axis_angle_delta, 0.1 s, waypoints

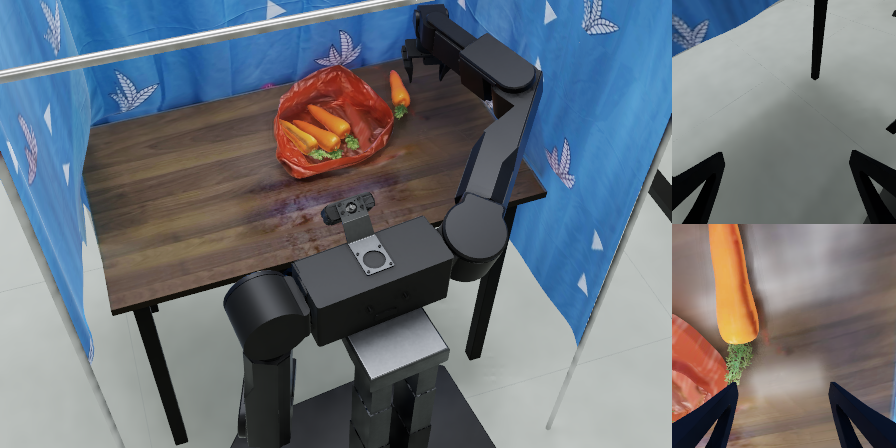R 670 -428 110, 0 -1 -100, -35 -94 1, 69. L 494 -43 -226, 64 -55 -53, -71 -69 -13, 99. Base. Camera -680 437 1400, 59 -28 -76, -42 -91 0

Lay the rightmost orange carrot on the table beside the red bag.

right position: 0.0 0.0 0.0; rotation: -0.69 0.64 -0.33 0.4; gripper: 7.0
left position: 0.0 0.0 0.0; rotation: -0.23 0.19 0.95 0.6
base: 2.1 -0.4 0.4
